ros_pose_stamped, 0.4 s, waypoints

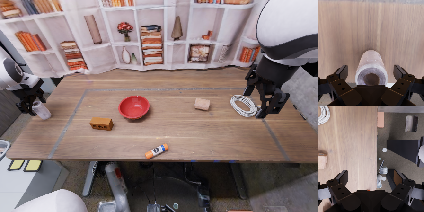R 336 -258 314, 0 0 -100, -100 2 0, 85. L 552 649 70, 0 0 -100, -100 -1 0, 85. Camera 26 19 638, 68 1 -73, 0 -100 -1
right_pose: {position: {x: 0.3356, y: -0.2578, z: 0.3135}, orientation: {x: 0.701, y: -0.713, z: 0.000, w: 0.003}}
right_gripper: {position: 0.0849}
left_pose: {position: {x: 0.5519, y: 0.6494, z: 0.0703}, orientation: {x: 0.709, y: -0.705, z: 0.002, w: 0.000}}
left_gripper: {position: 0.0849}

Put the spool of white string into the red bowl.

left_pose: {position: {x: 0.5509, y: 0.6484, z: 0.0708}, orientation: {x: 0.710, y: -0.704, z: 0.001, w: 0.002}}
